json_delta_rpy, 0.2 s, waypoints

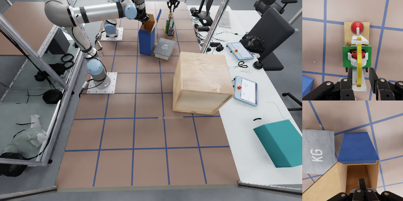R 391 -10 362, 9 37 -93, -97 26 1, 0. L 697 393 262, 0 0 -100, 99 11 0, 31. Camera 421 -1124 993, 3 49 -87, 100 -3 2

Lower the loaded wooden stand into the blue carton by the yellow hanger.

{"right": {"position": {"x": 0.1, "y": -0.1, "z": 0.1}}, "left": {"position": {"x": -0.9, "y": 1.0, "z": -3.1}, "rotation": {"roll": 0.0, "pitch": -0.1, "yaw": 0.0}, "grip": 0.34}}
